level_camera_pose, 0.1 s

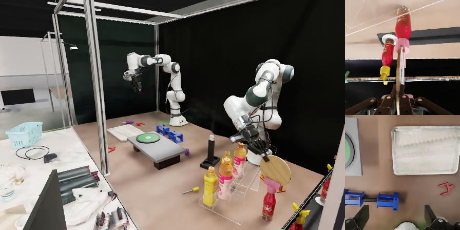R -328 306 1812, 10 99 12, -61 -3 79, 87. L 438 447 807, 39 66 -64, 84 4 54, 6. Camera 755, 0 28 96, 100 0 0
R418577703510599512439497579087 L609612452539566436584504554006

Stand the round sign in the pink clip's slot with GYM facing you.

L609613450540565436583503555000
